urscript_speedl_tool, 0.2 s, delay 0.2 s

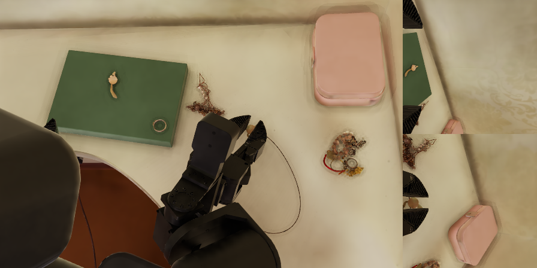R 8 808 332, 41 53 74, 88 0 -48, 16. L -308 680 330, 49 30 82, 86 -2 -51, 105. Camera 870, -8 93 37, 100 9 0

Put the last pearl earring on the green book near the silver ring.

speedl(in_tool([0.017, -0.117, 0.009, 0.35, -0.02, -0.21]), a=5) # right
rq_move(254) # right
speedl(in_tool([0.000, 0.000, 0.000, 0.00, 0.00, 0.00]), a=5) # left
rq_move(0) # left
